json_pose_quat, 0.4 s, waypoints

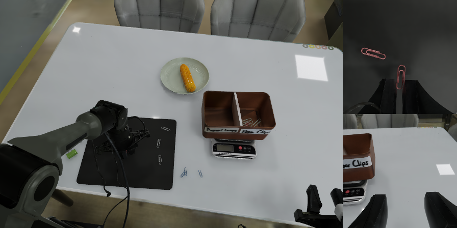R 191 -289 177, 95 0 -32, 1 -100 3, 36. L 264 223 38, -2 -2 -100, 50 -86 1, 5. Camera 4 35 733, 52 9 -85, 18 -98 0
{"right": {"position": [0.191, -0.289, 0.177], "rotation": [0.008, 0.812, 0.014, 0.583], "gripper": 0.036}, "left": {"position": [0.264, 0.223, 0.038], "rotation": [0.009, 0.965, 0.261, -0.011], "gripper": 0.005}}

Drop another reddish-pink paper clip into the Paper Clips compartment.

{"right": {"rotation": [0.008, 0.812, 0.015, 0.584]}, "left": {"position": [0.267, 0.224, 0.054], "rotation": [0.008, 0.966, 0.259, -0.001], "gripper": 0.002}}
